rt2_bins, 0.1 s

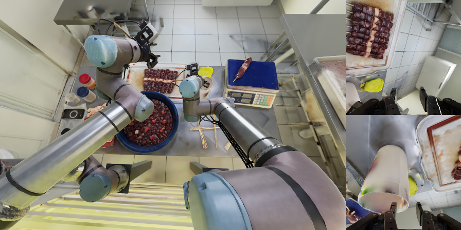R 602 -188 177, 63 -31 -71, 44 90 0, 40. L 622 56 368, 69 -34 -64, 73 26 64, 44. Camera 166 -49 812, 30 3 -95, 4 -100 -2

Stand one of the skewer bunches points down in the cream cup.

0 127 129 133 128 128 128 128 128 128 128 128 128 128 128
